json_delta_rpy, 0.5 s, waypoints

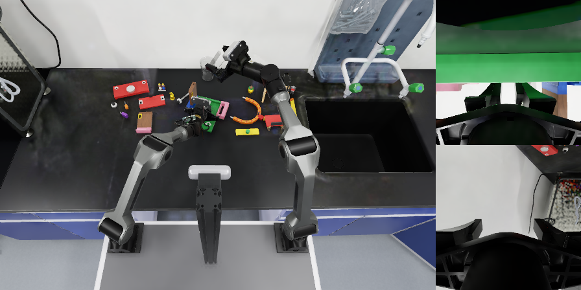R 547 -32 366, 62 75 -21, -78 60 -18, 81. L 592 17 26, 86 -27 -42, 31 95 1, 18. Camera -199 -12 1038, 50 -2 -87, -1 -100 2

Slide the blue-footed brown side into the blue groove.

{"right": {"position": {"x": 0.4, "y": -0.1, "z": 0.9}, "rotation": {"roll": 0.1, "pitch": -0.2, "yaw": -0.2}, "grip": 0.96}, "left": {"position": {"x": -9.9, "y": 6.1, "z": 2.0}, "rotation": {"roll": -0.3, "pitch": -0.2, "yaw": 4.9}, "grip": 0.00}}
